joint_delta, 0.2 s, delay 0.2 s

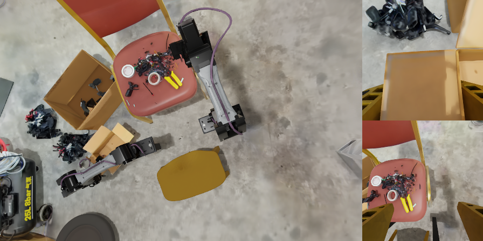R joints 2 72 82 -65 -4 5, 305 -208 734, 57 9 -82, 0 -99 -11, 93. L joints 99 174 80 19 35 63, 37 619 153, 54 30 -79, 50 -86 2, 72. Camera -76 -195 1659, 11 12 -99, -34 -93 -16

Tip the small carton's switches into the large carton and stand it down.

R500500500500500500501 L507656643476509483489
